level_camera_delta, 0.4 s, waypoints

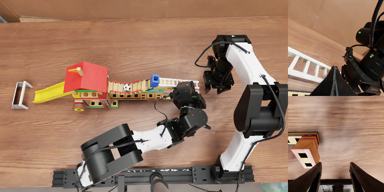R 278 780 301, 0 96 -27, 100 0 -1, 44. L 175 696 295, 22 15 96, 84 -54 -11, 0. Camera 872, -1 94 34, 100 1 0

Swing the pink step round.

R500500500501499500501 L502522499501499505500
